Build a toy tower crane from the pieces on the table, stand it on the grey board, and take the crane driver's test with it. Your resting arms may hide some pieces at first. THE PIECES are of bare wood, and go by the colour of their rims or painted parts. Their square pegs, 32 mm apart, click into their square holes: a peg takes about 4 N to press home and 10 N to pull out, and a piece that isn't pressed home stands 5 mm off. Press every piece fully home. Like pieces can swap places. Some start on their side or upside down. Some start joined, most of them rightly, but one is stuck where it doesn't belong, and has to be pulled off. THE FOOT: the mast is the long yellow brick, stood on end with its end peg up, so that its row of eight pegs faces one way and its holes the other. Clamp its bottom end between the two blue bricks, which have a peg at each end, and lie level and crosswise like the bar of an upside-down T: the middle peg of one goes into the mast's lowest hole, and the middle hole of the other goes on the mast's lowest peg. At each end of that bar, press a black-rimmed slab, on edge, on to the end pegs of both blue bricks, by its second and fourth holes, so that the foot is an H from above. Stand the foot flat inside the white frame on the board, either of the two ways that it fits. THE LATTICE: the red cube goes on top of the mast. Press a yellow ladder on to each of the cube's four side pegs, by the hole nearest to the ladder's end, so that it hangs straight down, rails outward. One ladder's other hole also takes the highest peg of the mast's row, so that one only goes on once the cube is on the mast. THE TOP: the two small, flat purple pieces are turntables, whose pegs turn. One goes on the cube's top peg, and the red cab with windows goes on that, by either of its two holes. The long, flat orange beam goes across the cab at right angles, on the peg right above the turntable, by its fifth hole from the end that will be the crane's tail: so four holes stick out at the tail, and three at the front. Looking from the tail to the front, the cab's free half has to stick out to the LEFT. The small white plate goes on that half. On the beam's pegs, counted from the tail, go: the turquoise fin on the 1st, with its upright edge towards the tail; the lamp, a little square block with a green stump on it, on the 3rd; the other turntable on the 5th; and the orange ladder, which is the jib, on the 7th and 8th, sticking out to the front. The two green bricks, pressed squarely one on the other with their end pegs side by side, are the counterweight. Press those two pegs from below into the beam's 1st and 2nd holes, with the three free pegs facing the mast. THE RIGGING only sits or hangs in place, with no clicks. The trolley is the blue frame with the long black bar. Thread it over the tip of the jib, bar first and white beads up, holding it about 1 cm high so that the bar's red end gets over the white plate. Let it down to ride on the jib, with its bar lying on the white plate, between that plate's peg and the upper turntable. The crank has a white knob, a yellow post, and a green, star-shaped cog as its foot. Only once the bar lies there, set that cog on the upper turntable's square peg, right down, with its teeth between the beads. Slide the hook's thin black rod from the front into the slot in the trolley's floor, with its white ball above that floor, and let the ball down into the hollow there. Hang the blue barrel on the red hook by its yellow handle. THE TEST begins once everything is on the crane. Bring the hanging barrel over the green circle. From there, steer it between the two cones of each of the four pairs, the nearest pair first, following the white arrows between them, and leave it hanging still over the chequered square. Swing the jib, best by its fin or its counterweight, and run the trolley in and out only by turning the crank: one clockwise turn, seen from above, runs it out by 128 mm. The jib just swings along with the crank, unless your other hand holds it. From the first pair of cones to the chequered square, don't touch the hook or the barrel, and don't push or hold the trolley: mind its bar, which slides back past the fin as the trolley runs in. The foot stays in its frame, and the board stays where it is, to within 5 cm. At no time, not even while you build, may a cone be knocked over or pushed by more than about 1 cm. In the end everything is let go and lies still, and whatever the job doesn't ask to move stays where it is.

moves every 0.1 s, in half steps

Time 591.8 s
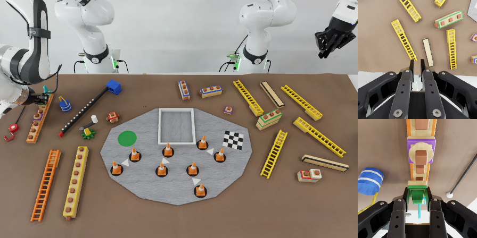C554 R361714423499586550400500499030e394586482 L631647430500600500400500490014e603585546

R500514498
R498514496
R498514496
R498514496
R498514496
R498514496
R498514496
R498514496
R498514496
R498514496
R498514496
R498514496
R500506498
R500498498
R500494498
R500488498
R500486498
R500484498
R500486498
R500490498
R500490498
R500492498
R500492498
R500492498
R500492498
R500492498
R500492498
R500492498
R500492500
R502494500
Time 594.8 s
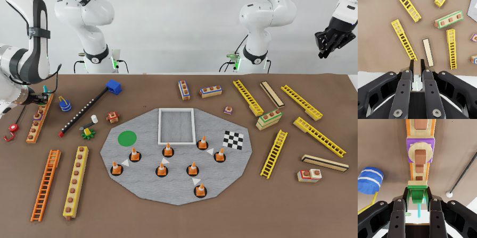C554 R361713423499586551400500499030e394586482 L631647430500600500400500490014e603585546

hold
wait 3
R496500500
R490498500
R492500500
R494502500
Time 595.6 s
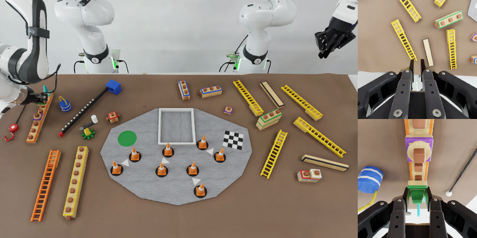C554 R361712423500586551400500499030e394586482 L631647430500600500400500490014e603585546

R496502500
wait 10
R498502498
R498504496
R498504496
R498506496
R500506498
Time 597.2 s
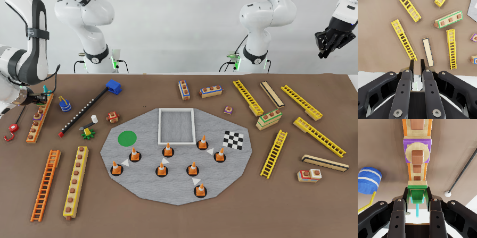C554 R360713423499586552400500499030e394586481 L631647430500600500400500490014e603585546

R500506498
R500508498
R500510498
R500512496
R500512496
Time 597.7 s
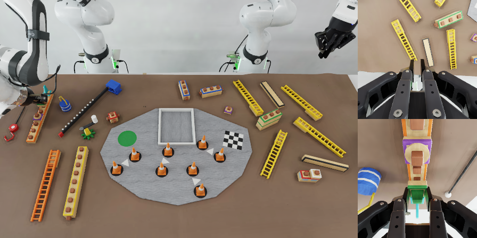C554 R360714423499585552400500499030e394586480 L631647430500600500400500490014e603585546

R500512496
R500514496
R500514496
R500514496
R500514496
R500514496
R500514496
R500514496
R500514496
R500514496
R500514496
R500514496
R500506498
R502500498
R502494498
R502488498
R502486498
R502486500
R502488500
R502490502
R502492502
R502494502
R502494502
R504494502
R504494502
R504494502
R504494502
R504494502
R504494502
R504494502
R504494502
R504494502
R504494502
R504496504
R504498504
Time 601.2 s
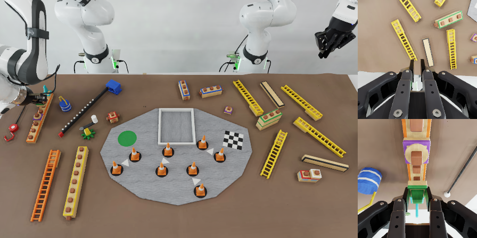C554 R360713422499586551400500499030e394586481 L631647430500600500400500490014e603585546

R504500506
R502502504
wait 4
R500500496
R500498494
R502500492
R502500490
R502502490
R502504490
R502506490
R502510490
R502512490
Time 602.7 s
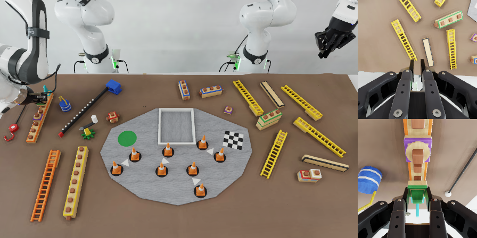C554 R360713423499586551400500499030e394586481 L631647430500600500400500490014e603585546

R502514492
R502514492
R502516494
R502516494
R502514494
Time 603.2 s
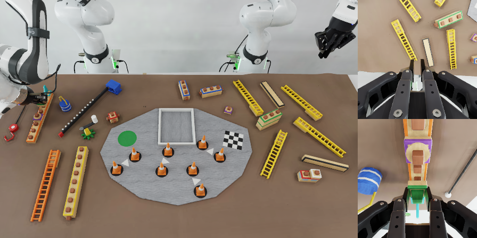C554 R360713423499586550400500499030e394586481 L631647430500600500400500490014e603585546

R502514494
R502514492
R502512494
R502510494
R502510494
R502510494
R502510494
R502510494
R502516494
R502524496
R502532496504500500490
R502538496506500498490
R502542496508500502490
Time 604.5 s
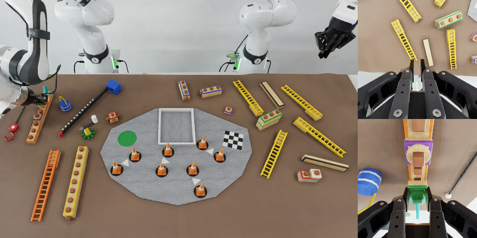C554 R360714422499586551400500498030e394586481 L631647430500600500400500490014e603585546

R502544496510500504490
R502544496504500506490
R504544496498500508490
R502544498494500506490
R502544498490500502490
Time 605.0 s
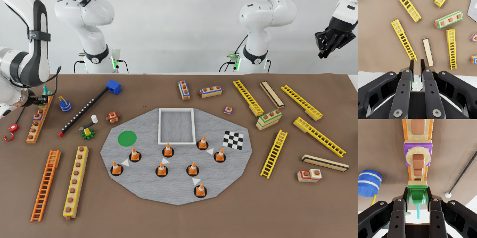C554 R361715421498586551400498499030e394586479 L631647430500600500400500490014e603585546

R502544502490498496490
R502528508496500490490
R502520508500500488490
R502522506505500486490
R504522506508500490490
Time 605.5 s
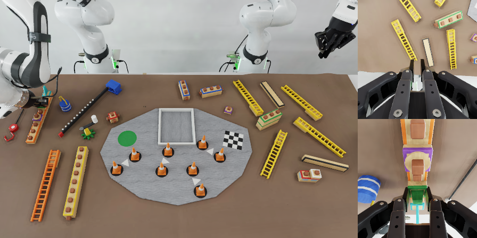C554 R360717421499587550400499499030e394587479 L631647430500600500400500490014e603585546

R504522506512500494490
R504522506510500498490
R504522506506500502490
R504522506
R504522508500500500490
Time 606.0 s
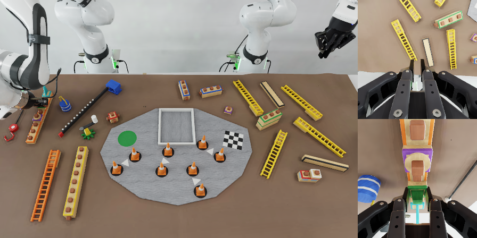C554 R360717421499585552400499499030e394587477 L631647430500600500400500490014e603585546

R504522508
R504522508
R504522508
R504522508
R504522508
R504522508
R504522508
R504522508
R504522508
R504522508
R504516506
R504510506
R504506506
R504502506
R504502506500500500514
R504500504500500500513
R504500504500500500513
R504500504500500500508
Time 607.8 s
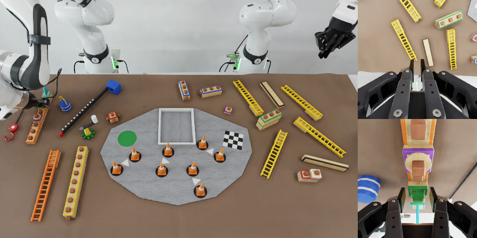C554 R361717421499585552400499499043e394587477 L631647430500600500400500490014e603585546

R502498504
R502496504
R500492500
R500488498
R500472488
R501458480
R508438460494500500500
R514424447492500498500
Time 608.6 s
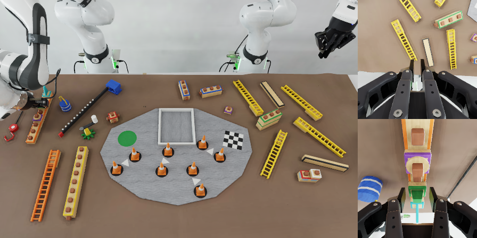C554 R360714418498586551400499498043e394587477 L631647430500600500400500490014e603585546

R535424417478500497528
R552428398468502497528
R573442373454502498527
R586452353442502498515
R594462343436502498500
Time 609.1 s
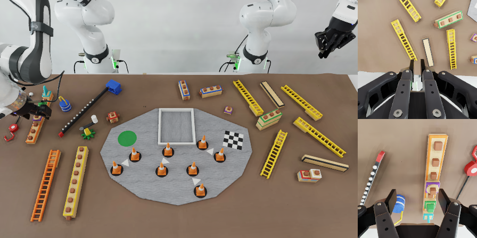C554 R372706393498596526400499499071e396586480 L631647430500600500400500490014e603585546

R596466342434502497500
R588480357438500498500
R579490373444500498500
R558506406458502496500
R539522429470502497500
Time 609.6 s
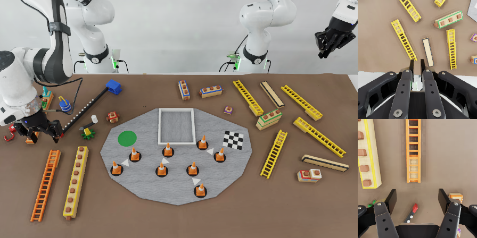C554 R388704366499599489400499499071e399586480 L631647430500600500400500490014e603585546

R518526457482502497500
R505526472490502498500
R501516484
R500504490
R500496494
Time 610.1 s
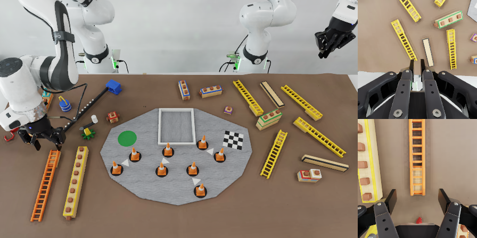C554 R389709363499599484400499500071e400587476 L631647430500600500400500490014e603585546

R500492494
R500492494
R500492496
R500492496
R498494498
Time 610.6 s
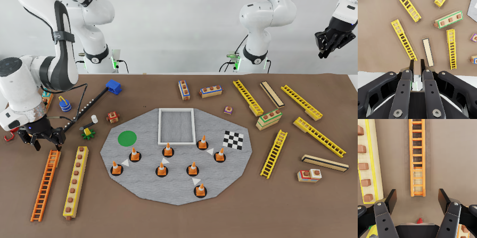C554 R389709362500599483400500500071e400587476 L631647430500600500400500490014e603585546

R498494498
R498496500
R498496502
R498498502
R498498504
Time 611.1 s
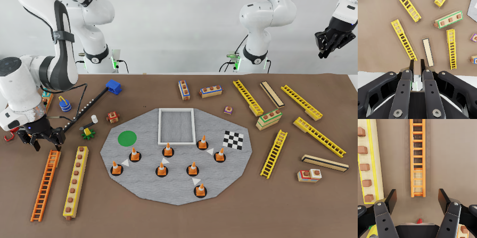C554 R389708361500598482400500499071e400587476 L631647430500600500400500490014e603585546

R498498504
hold
hold
hold
hold
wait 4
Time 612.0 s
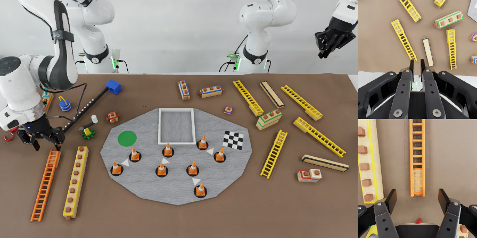C554 R389708362500598483400500499071e400587476 L631647430500600500400500490014e603585546

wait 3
R500508500
R500516498
R500536494
R500556488
R499566482
R497572478
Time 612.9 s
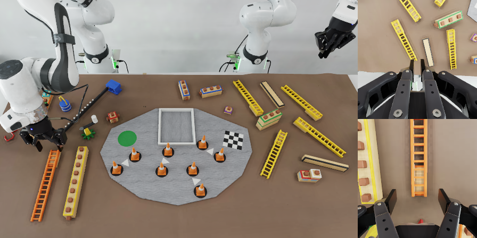C554 R390712363501599484400501500071e400588475 L631647430500600500400500490014e603585546

R495566476
R495558476
R495542476
R495530476
R495520476498500502472
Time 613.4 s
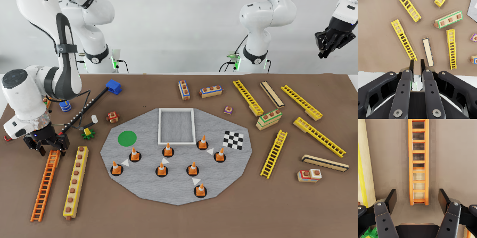C554 R390719362501599484400501500071e400590470 L631647430500600500400500490014e603585546

R495516478498500502472
R497516476498500502466
R497516478498500502481
R497516478498500502489
R497516478
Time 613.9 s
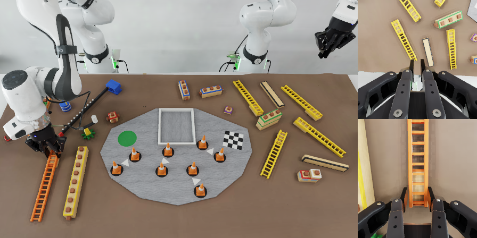C554 R389720361501599484400501500034e400591469 L631647430500600500400500490014e603585546

R497514484
R498508490
R500504496
hold
hold
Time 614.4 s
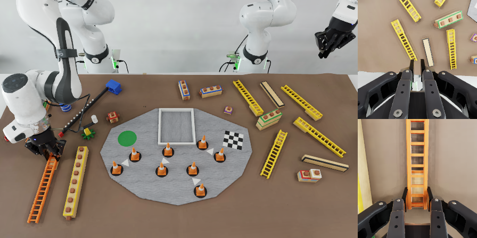C554 R389721359500599483400500500032e400592467 L631647430500600500400500490014e603585546

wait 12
R500502502500500500468
R500502502500500500468
R500502504500500500468
R500502504
R500502504
R500502504
R500502504
hold
hold
hold
hold
hold
hold
hold
hold
hold
hold
R500496504
R500492504
R500474504
R500458504
R489436514
